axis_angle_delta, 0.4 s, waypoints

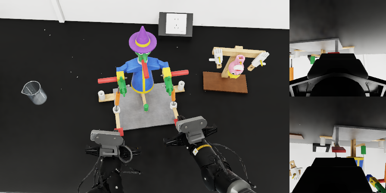R 452 -137 98, 87 22 -43, -26 97 -3, 0. L 418 72 71, 87 -3 -49, 5 100 3, 0. Camera 135 -4 824, 49 -2 -87, -3 -100 1

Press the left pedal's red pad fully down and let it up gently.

left position: 0.9 -0.8 3.3; rotation: -0.44 -0.89 -0.10 4.6
